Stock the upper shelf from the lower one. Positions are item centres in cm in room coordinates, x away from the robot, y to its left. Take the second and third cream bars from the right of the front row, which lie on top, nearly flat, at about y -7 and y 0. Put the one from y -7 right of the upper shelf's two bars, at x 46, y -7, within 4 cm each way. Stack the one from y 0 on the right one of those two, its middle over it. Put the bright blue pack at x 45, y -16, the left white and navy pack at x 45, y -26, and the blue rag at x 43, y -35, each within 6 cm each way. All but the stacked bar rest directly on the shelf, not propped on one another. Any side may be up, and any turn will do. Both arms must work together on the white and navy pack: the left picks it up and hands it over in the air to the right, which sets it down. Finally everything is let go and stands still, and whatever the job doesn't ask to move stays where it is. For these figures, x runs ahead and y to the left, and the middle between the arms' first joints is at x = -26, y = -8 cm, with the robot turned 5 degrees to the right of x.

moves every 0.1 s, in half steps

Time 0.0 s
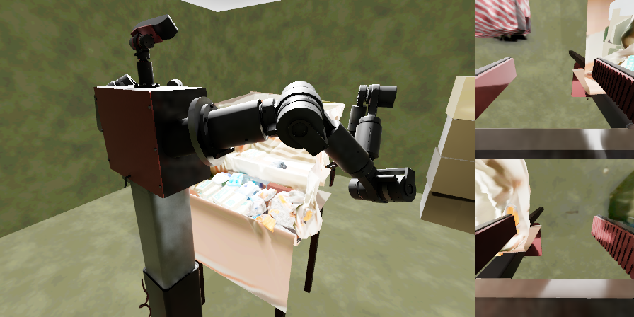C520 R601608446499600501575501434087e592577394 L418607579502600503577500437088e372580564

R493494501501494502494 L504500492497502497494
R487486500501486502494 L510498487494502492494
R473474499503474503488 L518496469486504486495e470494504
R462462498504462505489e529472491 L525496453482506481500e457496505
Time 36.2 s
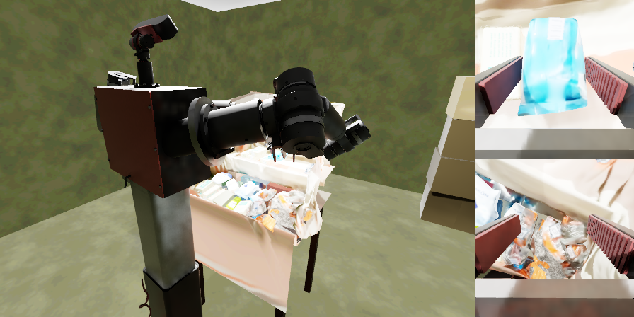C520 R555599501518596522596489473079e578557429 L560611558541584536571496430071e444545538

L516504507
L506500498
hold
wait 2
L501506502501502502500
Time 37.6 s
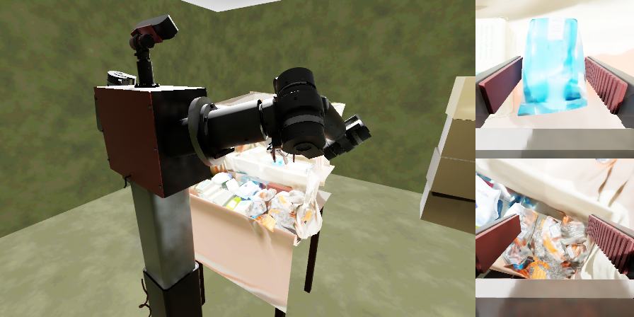C520 R555599501518596522596489473079e578557429 L563621560540584537570497429072e446546532

L500502500502500499511e499490508
L500500500502500499509e499490508
hold
hold
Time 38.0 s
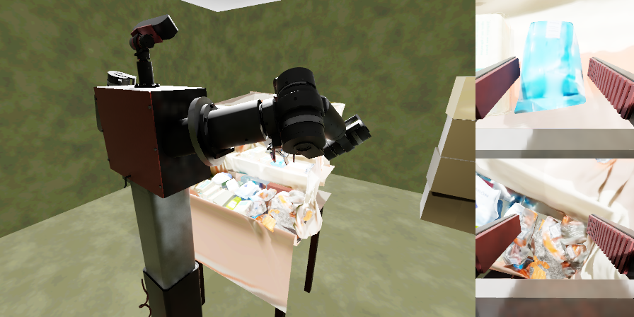C520 R555599501518596522596489473079e578557429 L563622559541584537570498429080e446546533

hold
hold
hold
L499490496
L496480493
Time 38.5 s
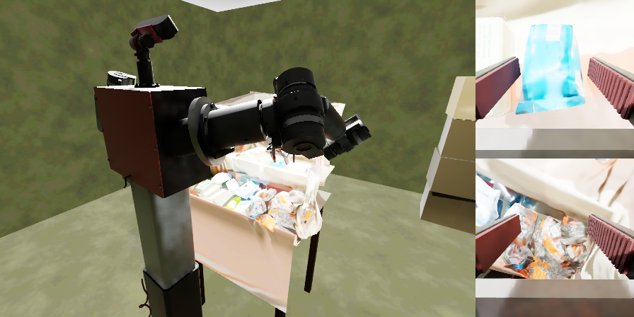C520 R555599501518596522596489473079e578557429 L563621559541583537570498429080e446545533

L487460488
L480446483
L459444479501498504496
L438448473502498506500
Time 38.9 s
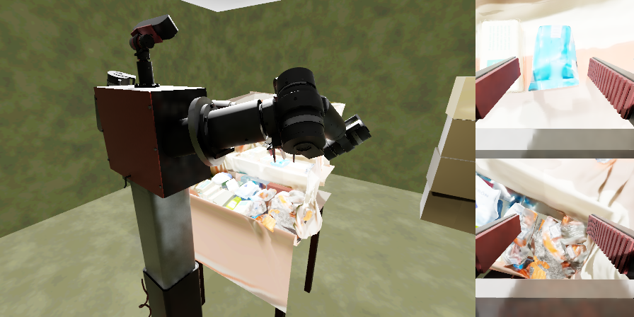C520 R555599501518596522596489473079e578557429 L556610554539584538571499429079e443544539

L415466470504496507500
L397486471505496509500
L388496469506496510500
L382500468505494512500
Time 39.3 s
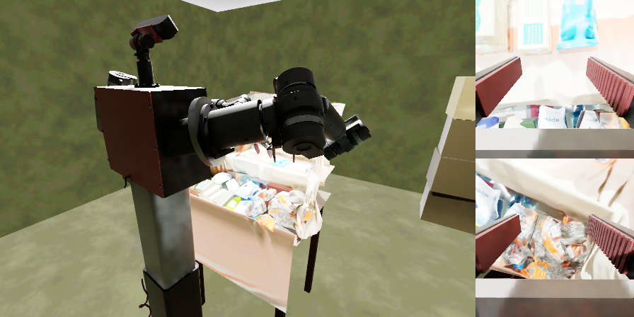C520 R555599501518596522596489473079e578557429 L535607548531585542573507432077e438547547

L381504467505496512500
L381502467505496512500
L382508471505496512500
L387516475505496512500
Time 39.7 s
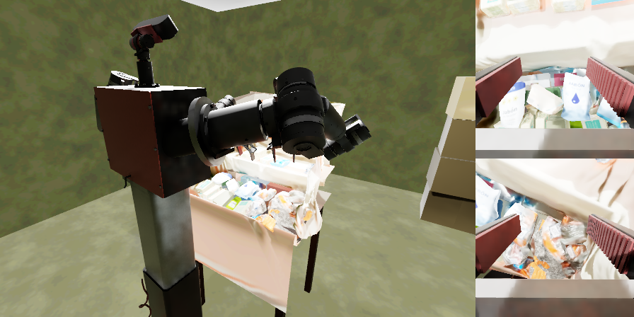C520 R555599501518596522596489473079e578557429 L510608542523586546575515436077e432553550

L391534482506496513500
L396548491506494513500
L401564497506494513500
L402576504506494513500
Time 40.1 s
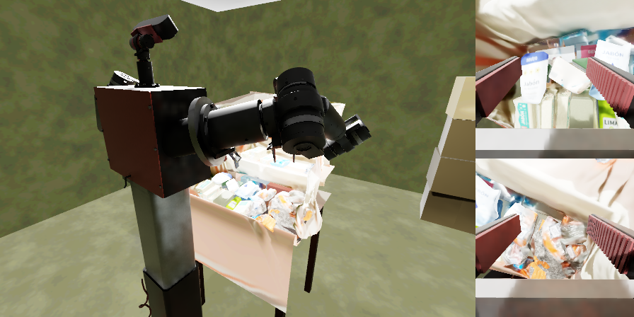C520 R555599501518596522596489473079e578557429 L489618540512585551577524441077e426562551

L417570507505494512500
L427562506503496510500
L450544506504498507500
L467528504
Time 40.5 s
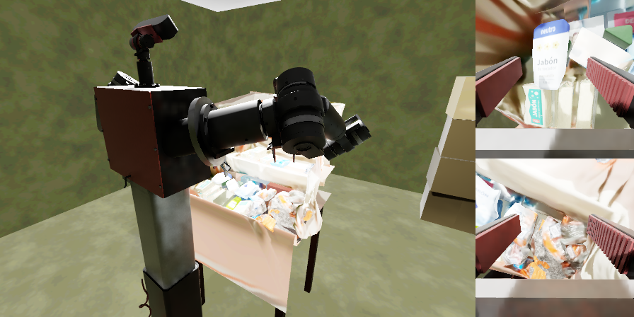C520 R555599501518596522596489473079e578557429 L476629541506584553576530443077e419569551

L484512500e488516495
L494504500e495510494
hold
hold
